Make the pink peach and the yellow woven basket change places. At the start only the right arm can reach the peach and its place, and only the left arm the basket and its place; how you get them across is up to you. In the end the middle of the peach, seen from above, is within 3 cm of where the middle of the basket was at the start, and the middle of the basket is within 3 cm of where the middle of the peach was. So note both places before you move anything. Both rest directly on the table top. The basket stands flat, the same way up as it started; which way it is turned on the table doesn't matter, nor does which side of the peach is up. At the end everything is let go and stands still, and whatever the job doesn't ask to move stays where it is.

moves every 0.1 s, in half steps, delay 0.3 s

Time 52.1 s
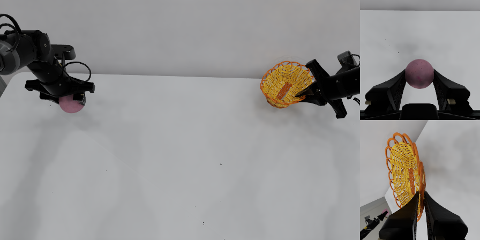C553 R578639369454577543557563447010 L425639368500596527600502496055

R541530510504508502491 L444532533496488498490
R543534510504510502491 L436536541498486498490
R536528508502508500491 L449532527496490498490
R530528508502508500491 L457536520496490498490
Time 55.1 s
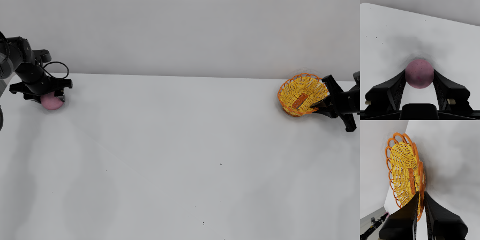C553 R593653371458576549550565442010 L402656384496597525599501513055

L500500498500500500505
hold
hold
hold
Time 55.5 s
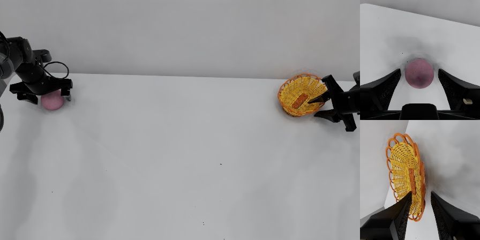C553 R593653372458576549550565442037 L402656384496597526599501513090

R508486492500502500521 L502480494500500500507
R513474481500504500521 L501462490500500500507
R523452471500506500511 L501434486
R526434467 L503416482
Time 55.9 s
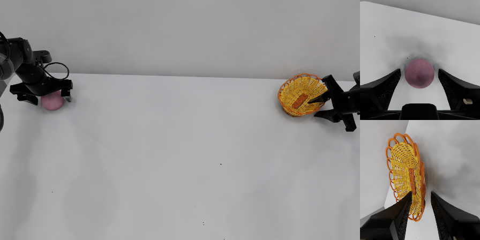C553 R593653371458576549549565442042 L402656383496597525599501513092

R524424469 L503412480
R518424469500496500500 L503414480500500500500
R507438472496492502500 L501428484
R499452474494492502500 L499438488502500500500
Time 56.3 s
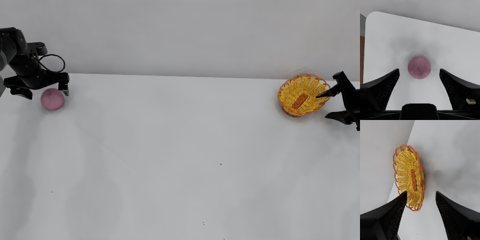C553 R598646368460576552548565441057 L402647382496596526599501513096

R495470482494494502500 L500458492
R495482488 L498474496
R496490492 L500486498
R496494494 L500492498
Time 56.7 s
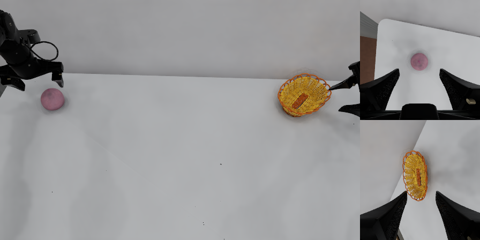C553 R600636365459576551549566442057 L402637380496596526599501512096

R496494494 L500492498
R496494494 L500490498
R496496494 L500492500
R498496498 L500492500
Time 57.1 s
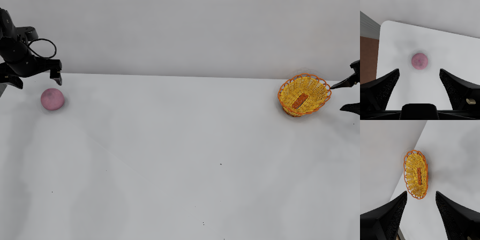C553 R600635365459576551549565442057 L402635380496596527599501513096

L500494502
L500496500
hold
hold
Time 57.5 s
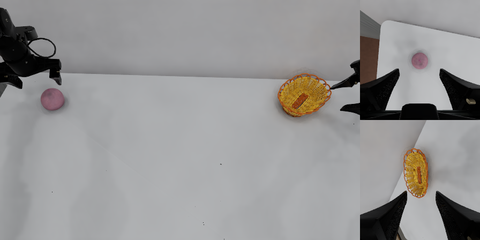C553 R600635364458576549549565442057 L402635380496596526599501513096

hold
hold
hold
hold
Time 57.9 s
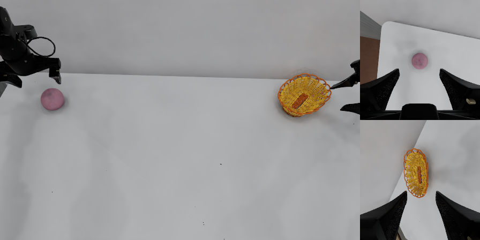C553 R600635364458576549549565442057 L402634380496596527599501513096

hold
hold
hold
hold
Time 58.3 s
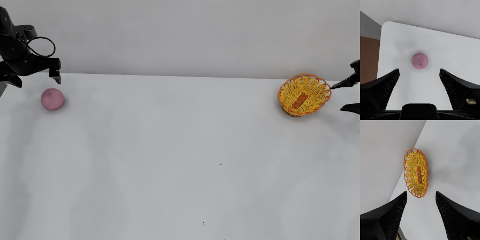C553 R600635364458576549549565442057 L402634380496596527599501513096

hold
hold
hold
hold
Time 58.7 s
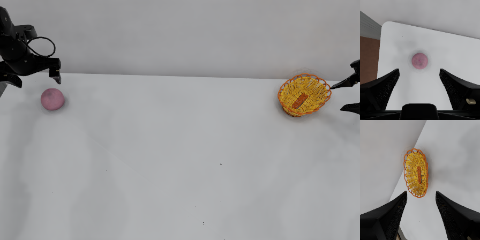C553 R600635364458576549549565442057 L402634380496596527599501513097

hold
hold
hold
hold
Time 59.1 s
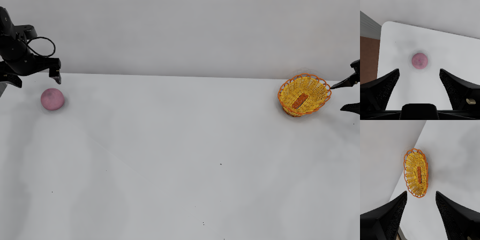C553 R600635364458576549549565442057 L402634380496596527599501513097

done
